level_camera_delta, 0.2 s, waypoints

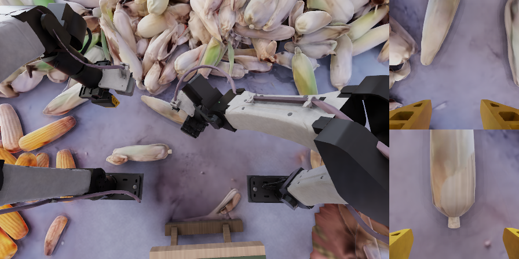R -12 571 179, -36 91 19, 46 0 89, 79. L -234 468 218, 25 97 -5, -12 -2 -99, 41. Camera 660, -1 97 23, 100 1 0

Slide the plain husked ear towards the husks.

R485520500500500499500 L501500501500499500499
